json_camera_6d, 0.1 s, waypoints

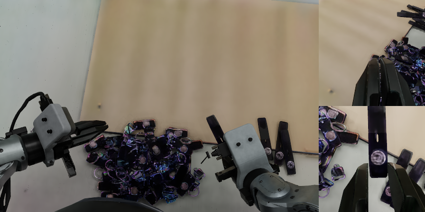R 134 94 622, -20 -25 95, 93 -34 11, 17. L -101 37 578, 83 -26 50, 45 84 -32, 2. Camera 695, 0 -33 -94
{"right": {"position": [0.134, 0.094, 0.622], "rotation": [-0.295, -0.906, -0.304, 0.934, -0.340, 0.107], "gripper": 0.017}, "left": {"position": [-0.101, 0.037, 0.578], "rotation": [0.334, -0.486, -0.808, 0.448, 0.836, -0.317], "gripper": 0.002}}

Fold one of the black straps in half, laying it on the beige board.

{"right": {"position": [0.144, 0.039, 0.608], "rotation": [-0.350, -0.878, -0.327, 0.899, -0.413, 0.147], "gripper": 0.000}, "left": {"position": [-0.101, 0.037, 0.578], "rotation": [0.334, -0.484, -0.809, 0.448, 0.836, -0.316], "gripper": 0.001}}
